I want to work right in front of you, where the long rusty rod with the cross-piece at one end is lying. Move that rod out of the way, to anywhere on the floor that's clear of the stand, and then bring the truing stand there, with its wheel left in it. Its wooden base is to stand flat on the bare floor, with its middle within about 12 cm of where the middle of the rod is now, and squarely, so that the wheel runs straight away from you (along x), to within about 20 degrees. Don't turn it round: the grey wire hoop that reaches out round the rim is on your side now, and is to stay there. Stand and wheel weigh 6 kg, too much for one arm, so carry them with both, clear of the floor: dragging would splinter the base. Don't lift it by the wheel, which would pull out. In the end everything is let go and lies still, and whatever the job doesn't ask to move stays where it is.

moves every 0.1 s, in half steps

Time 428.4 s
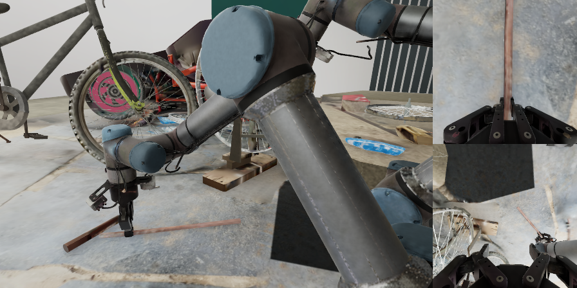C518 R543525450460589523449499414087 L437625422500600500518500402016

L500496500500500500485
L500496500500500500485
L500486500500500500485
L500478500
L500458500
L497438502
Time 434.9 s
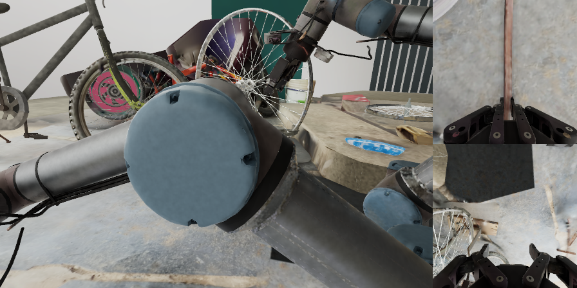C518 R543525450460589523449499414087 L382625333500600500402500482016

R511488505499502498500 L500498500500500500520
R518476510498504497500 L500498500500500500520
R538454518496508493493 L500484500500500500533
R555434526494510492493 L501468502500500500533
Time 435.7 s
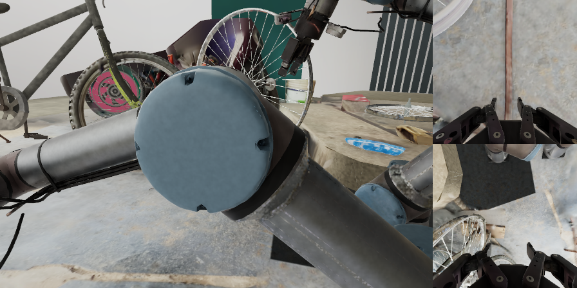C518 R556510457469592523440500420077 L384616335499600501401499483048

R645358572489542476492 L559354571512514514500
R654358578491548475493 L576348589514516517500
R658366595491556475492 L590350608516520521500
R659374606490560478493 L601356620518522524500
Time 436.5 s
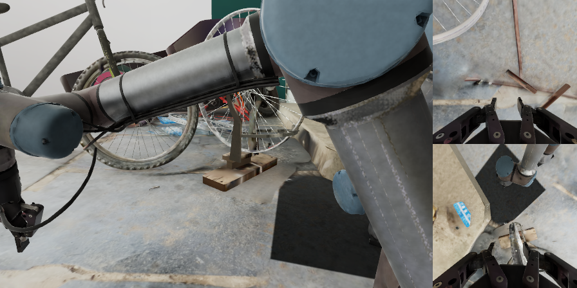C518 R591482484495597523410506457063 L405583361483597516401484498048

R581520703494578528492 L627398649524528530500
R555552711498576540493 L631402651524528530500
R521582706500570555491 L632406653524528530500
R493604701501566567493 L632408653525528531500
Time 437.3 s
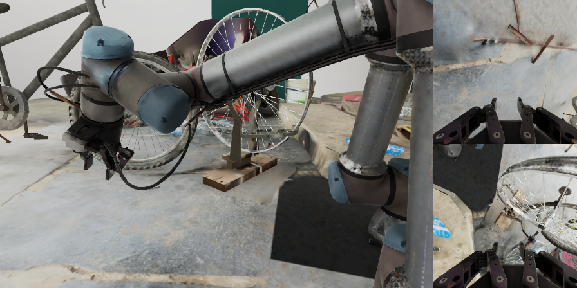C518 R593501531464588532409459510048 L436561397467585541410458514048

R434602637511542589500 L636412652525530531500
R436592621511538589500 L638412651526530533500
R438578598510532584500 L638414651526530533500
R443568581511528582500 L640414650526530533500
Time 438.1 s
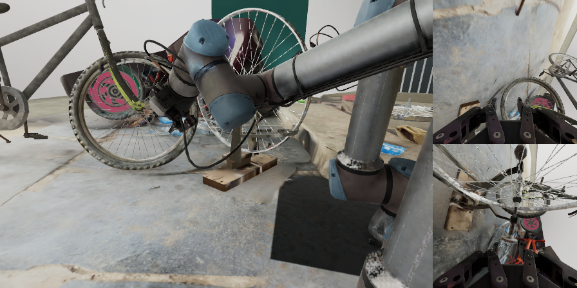C518 R579518553429546553459412522048 L469541434460563567430432523048

R463526503510508551500 L646420648529534536500
R466522496509506547500 L646422648529534536500
R469520489509504539500 L642426653530532535500
R470520487510502537500 L639430657528532535500
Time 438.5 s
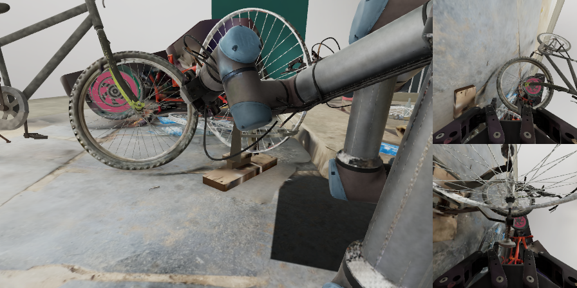C518 R576520554423531556476405519048 L484533450461550577443421523048

R473518484509502532500 L631438665526530533500
R476518485510502529500 L624448674525528531500
R477518487510504527500 L608460675522526526500
R481518489511504524500 L596468674521522525500
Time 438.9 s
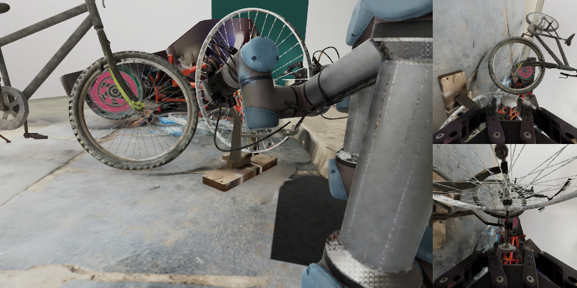C518 R572522552421517559490402515048 L501525473467535587458411520048

R483516492512504521500 L574482660517518518500
R487514494510504519500 L557492645513514516500
R489512498510504515500 L539498618509510511500
R493510500508504512500 L526502598506506508500
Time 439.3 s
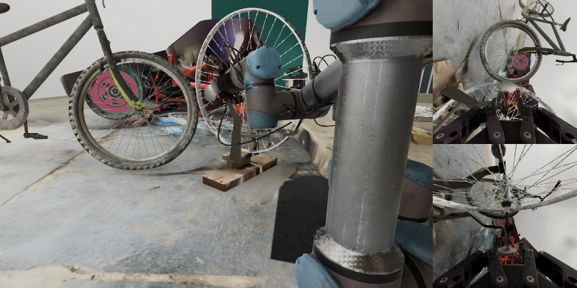C518 R571524551421508561498401510048 L508524490470528591466408517048

R496508501506502508500 L517504566503504505500
R497506499503502505500 L509502542
L505502523
L502500511
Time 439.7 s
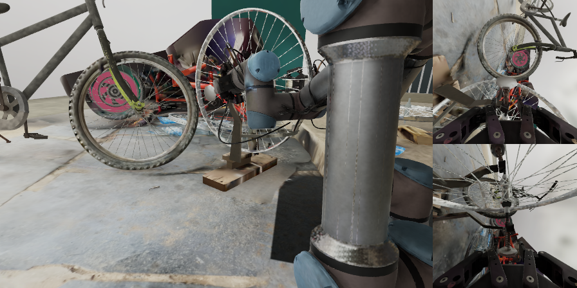C518 R570525551421504561501400509048 L510524496471526592467407516048

L501500504
L499498503
hold
hold
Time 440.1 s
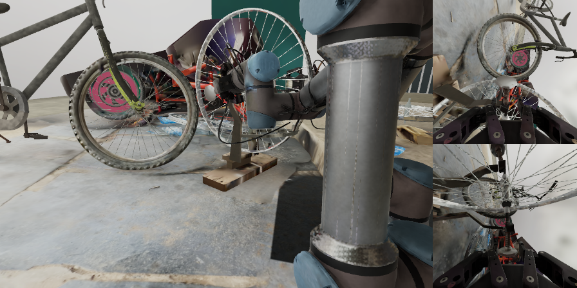C518 R570525551421504562502400509048 L510524497471526592468407516048

hold
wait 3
R488500510 L495506515
R474500519 L493510529
R455502534 L485518550
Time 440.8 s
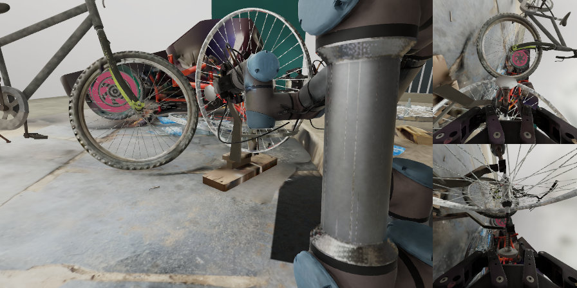C518 R570525552421504562501400509048 L509524498471526592468407516048

R443502547 L480522568
R436504552500500500494 L477524575500500500494
R434504553500500500494 L475524579500500500494
R442502546500500500485 L477520568500500500485
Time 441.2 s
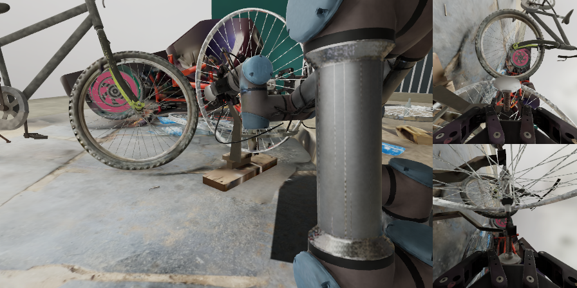C518 R562525558421504562501400509046 L507527507471526592468407517046

R452502539500500500485 L481518558502500499485
R464500529500500500481 L487512542502500499483
R475500521500500500483 L491510530502500499483
R483500514501500502483 L493506519500500500485
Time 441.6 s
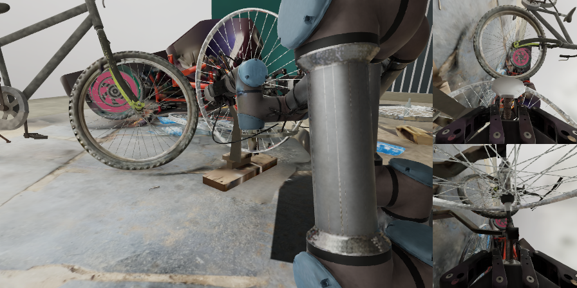C518 R557526562421505561501400509030 L505529513471526592467407516030

R489500509501500502486 L495504511500500500486
R494500506501500502472 L497502507500500500474
R498498504500500500475 L498502504500500500475
R499498503500500500478 L498502501500500500480
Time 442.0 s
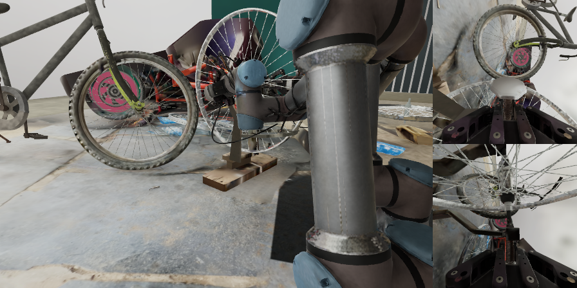C518 R556526562421504561502400509019 L505529514471526592467407516019

R498498501500500500481 L498500501500500500481
R498500501500500500483 L498500501500500500484
R500500500500500500483 L498500501500500500483
R503498498500500500483 L502498496500500500483
R507496493 L504494492
R511494488 L509490489503500501490
R515492483 L513486484
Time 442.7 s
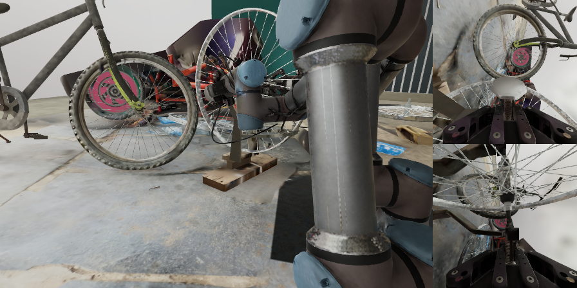C518 R556526562421504561502400509017 L505529513471526592467407516017

R518490481503500501490 L514482481
R517488479 L516478480
R516482480 L511472481
R511476481 L508468483
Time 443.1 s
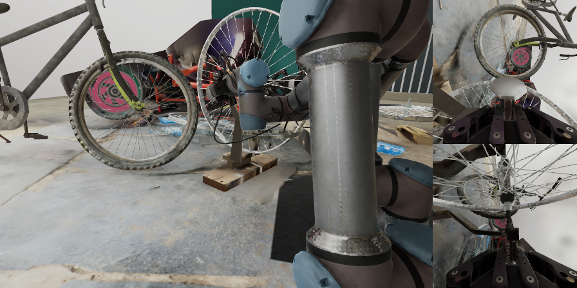C518 R558525560421504561502400509017 L507529512472526592468407517017

R502470477 L498462479
R493464476 L492454477506498501490
R488458474 L487448473506500501490
R483456471 L482444469506500501490
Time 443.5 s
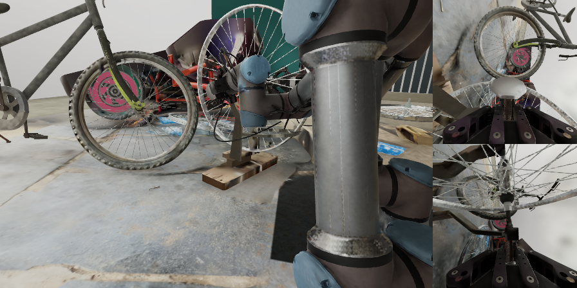C518 R558522558421504561502400509017 L506526510471527592467407517017

R481450472 L480438470506500501490
R481446472 L480434470
R483448475 L482434473
R486448476 L485436477
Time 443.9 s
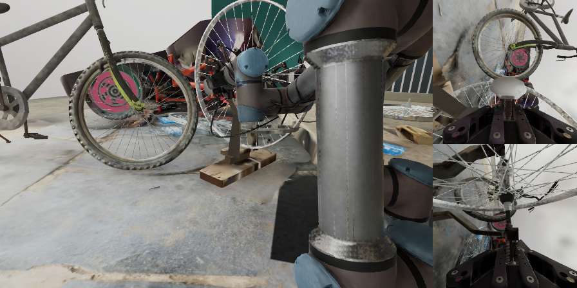C518 R556518555421504561502400509017 L504522507472527592467407517017

R491456482 L490444481
R493464486 L493450486
R496472491 L495458489
R498478494 L497466492
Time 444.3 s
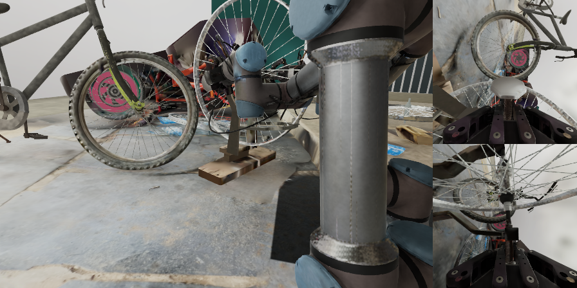C518 R555515554421504561502400509017 L503518505471527592467407517017

R499482496 L498470494
R499484496 L498472494506500501490
R501486497 L499474496506500501490
R501486497 L499474496
R501486497 L499474496
R502486496 L499474496
R502486496 L499474496
R502488496 L499474496
R502488496 L501476494
R501488497 L501476494
R501488497 L501476494
R501488497 L501476494
R501488497 L501476494
R501488497 L501476494
R499488496 L500476493
R496488491 L497476488
R494488487 L495476484
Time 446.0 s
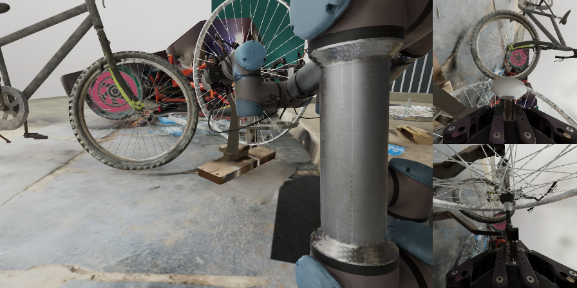C518 R554514553421504561502400509017 L503518505472526592467407517017

R486488476 L486476471506498501490
R480488465504498499490 L481478460504496502490
R469490449 L470478443504496502490
R458488437 L463478429504496502490
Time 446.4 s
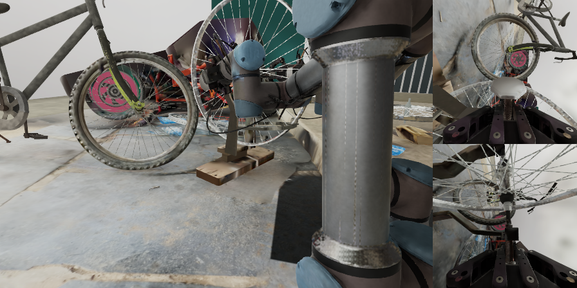C518 R552514550421504561502400509017 L501518501471527592467407517017

R446490418504496499490 L453478411506494501490
R437490408504494499490 L445476398507494503490
R428490394504494499490 L437476383507494503490
R422488386504494499490 L434476374507494503490
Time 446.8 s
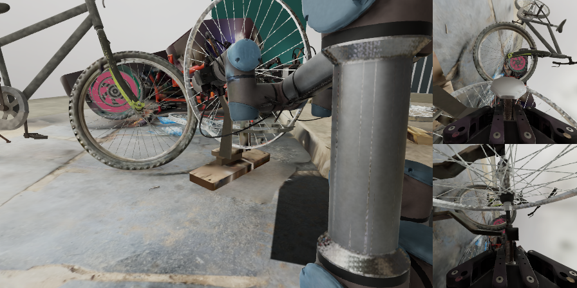C518 R546514542420504559502400509017 L495518492469527591467407516017

R419488381503494501490 L430476369505492504490
R417488378503494501490 L428478365504492502490
R416488376503494501490 L429478363504492502490
R416488376503492501490 L429480363504492502490
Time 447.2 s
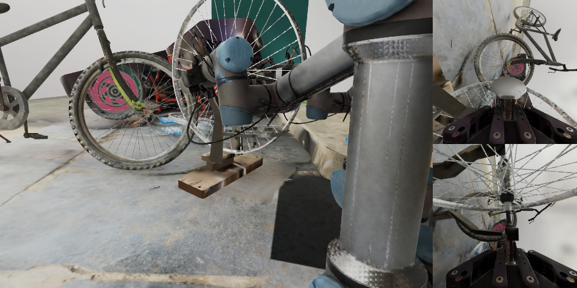C518 R534514526418504557501400509017 L485517475466526590467407515017

R416488376503492501490 L429480363504492502490
R416488376503492501490 L429482363504494502490
R416488376504494502490 L429482363504494502490
R416488376504494502490 L429482363504494502490
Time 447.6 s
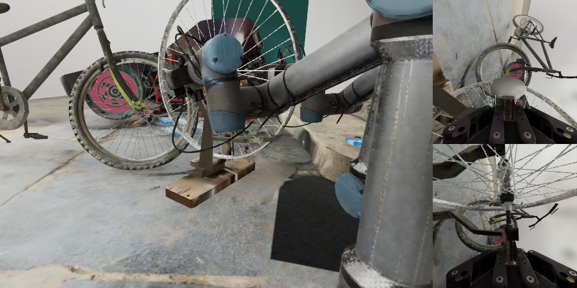C518 R523514512416504554501400509017 L476517459464526589466407513017

R416488376504494502490 L429482363504492502490
R416486376504494502490 L430482364502492503490
R416486376504494502490 L430482364502492503490
R417486375504494502490 L430482364502492503490
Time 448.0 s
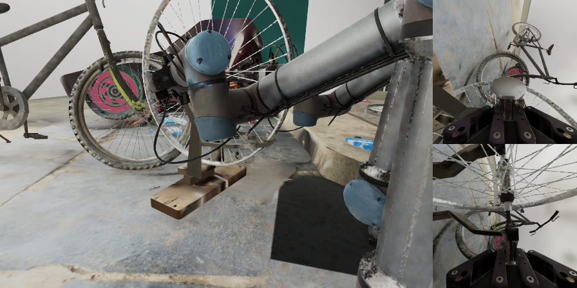C518 R514514499415504552501400509017 L468517445461526588466407513017

R417484375504494502490 L430484364502494503490
R417484375504494502490 L430484364502494503490
R416484376504492502490 L429484367502494503490
R415482379504492502490 L428484368502494503490
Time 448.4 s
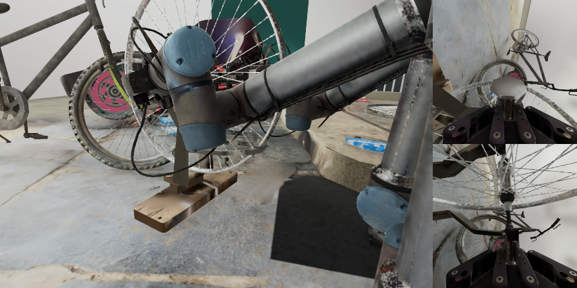C518 R502514483413504550500400509017 L458517427458526587465407512017

R416482380503492505490 L430484371502494503490
R420482383503494505490 L432484375502494503490
R427486393503494505490 L439488385502494503490
R432488401502496503490 L444492393502494503490
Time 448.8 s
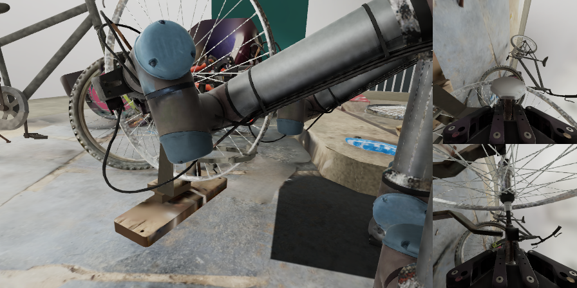C518 R492514469412504547500400509017 L450517412456526586465407511017

R444496415502496503490 L452498409502494503490
R453500428 L461504423502496503490
R464508445 L470510440
R474512457 L479516457
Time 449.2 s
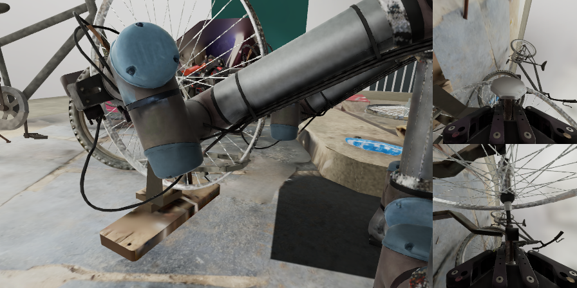C518 R486516460411505546499400509017 L445520402454526585465407510017

R484516472 L486518471
R491518482 L493520483
R496518491 L498520489
R499518496 L501522494
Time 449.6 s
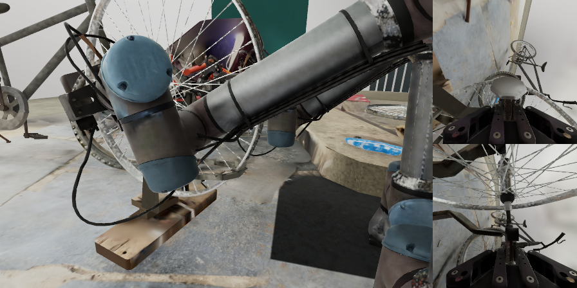C518 R484520457411504546500400509017 L443523399454526585465407509017

R502516496 L503518498
R503512498 L503516498
R504508499 L503510501
R504504499 L503508501
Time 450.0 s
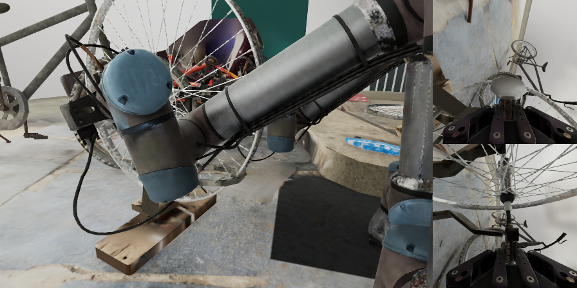C518 R484523457411504546500400509017 L443527399454526585465407509017

R499504503 L498506504
R493506507 L493506507
R488506510501498502490 L486508512499500503490
R483508514 L483508514
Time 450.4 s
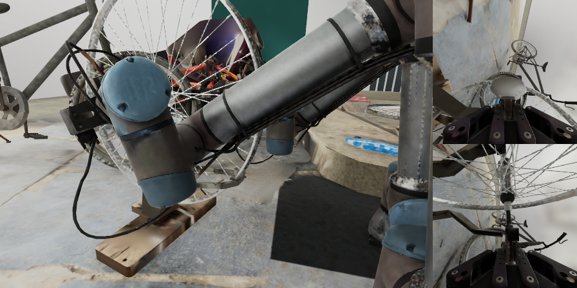C518 R483525458411504546500400509017 L442528400454525585465407509017

R480508513 L480510513500498500490
R479510512 L479512512
R484508508 L484510508
R489506505 L489510505
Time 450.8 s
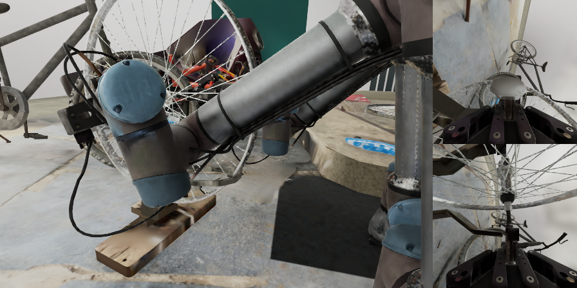C518 R481525460411503545501400508017 L440528402454525585466406509017

R494506502 L494508502
R496506501 L496508501
R497506499 L497508499
R499506498 L497508499
R499506498 L499508498
R499506498 L499508498
R499506498 L499508498
R499506498 L499508498
R499506498 L499508498
R499506498 L499508498
R499506498 L499508498
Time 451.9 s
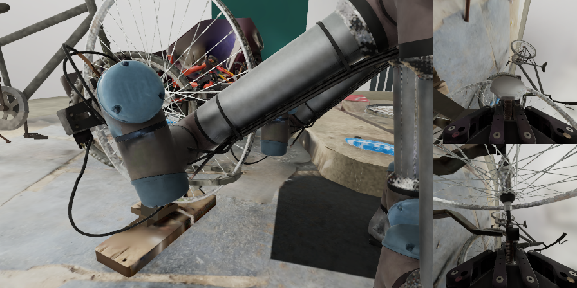C518 R480525460411503545501400508017 L439529402454525585466406509017

R499506498498500497522 L499508498498500497523
R499506498498500497522 L499508498498500497523
R501506497498500497531 L499508498498500497532
R503506498498500497531 L499506496499500498532
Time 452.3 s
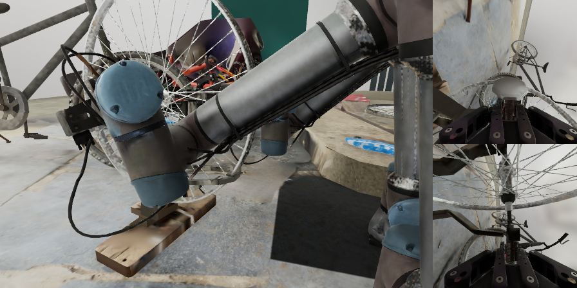C518 R480526460411504545500400509029 L439529402454526585465407510033

R510502493499500498526 L506498491500500500522
R519498492500500500511 L509496485500500500509
R533496485 L517492472
R545496478 L525486457
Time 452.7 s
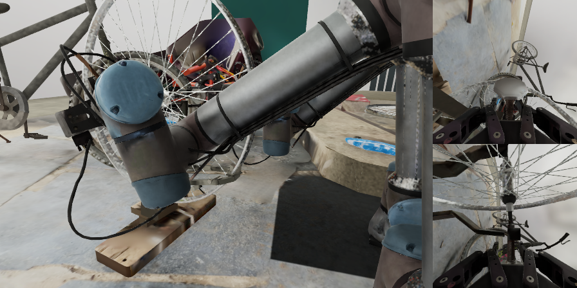C518 R482526459411505545499400509048 L440529400454526585465407510049

R558494471 L531482446
R567494468 L536478438
R564496470 L534480442
R558496471 L531482449
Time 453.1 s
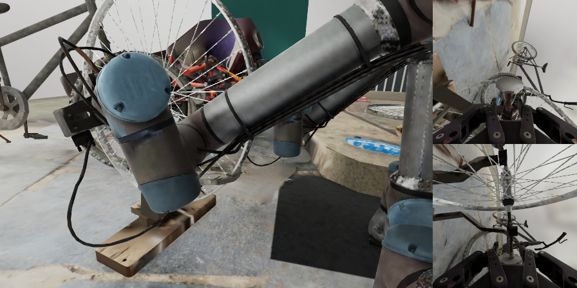C518 R489526455411504545500400509048 L444527393454526585465407510049

R543496479 L524486460
R532498484 L517490472
R521498491 L512492482
R513498494 L508494490
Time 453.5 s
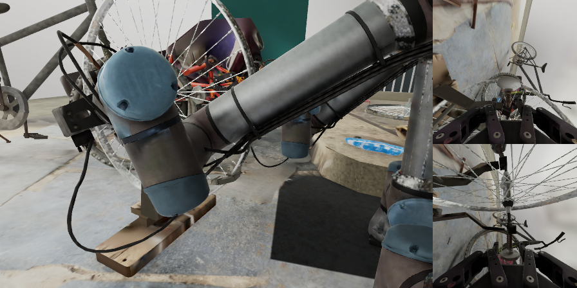C518 R492526453411504545500400509048 L446526390454526585465407510049

R508498497 L506496494
R506498498 L503498498
R504498499
R504498499
hold
